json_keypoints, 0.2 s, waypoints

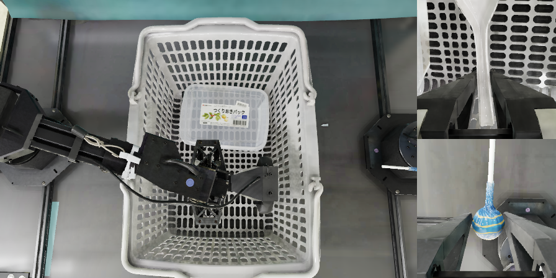R -84 -338 297, -2 32 -95, 100 0 -2, 24. L -90 14 133, 13 -3 -99, -99 -1 -13, 11. Camera -161 -7 795, 24 4 -97, 3 -100 -3
{"right": {"points": [-81.1, -376.0, 411.0, -105.9, -337.6, 297.9, -61.5, -337.5, 296.9]}, "left": {"points": [-105.9, 16.6, 251.5, -105.6, 13.3, 130.6, -74.7, 13.7, 134.7]}}

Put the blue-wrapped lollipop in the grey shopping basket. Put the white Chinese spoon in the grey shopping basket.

{"right": {"points": [-92.4, -368.4, 406.3, -102.3, -332.3, 291.9, -82.3, -332.1, 292.0]}, "left": {"points": [-103.8, 13.0, 214.4, -96.8, 13.2, 94.2, -77.0, 13.6, 97.0]}}
